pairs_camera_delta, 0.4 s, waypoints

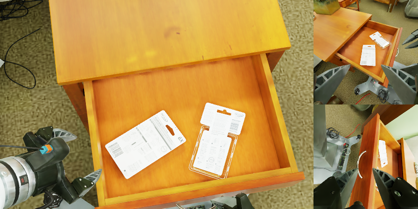R 135 221 937, -55 -15 82, -26 -90 -34, 36. L -144 100 861, 52 -14 84, 62 74 -26, 79. Camera 948, 0 -33 -94

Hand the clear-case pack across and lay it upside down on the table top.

R: position x=+21 y=-118 z=-22 rotation rx=+2.2 ry=+13.5 rz=-15.4 grip=+43 | L: position x=+0 y=+0 z=+0
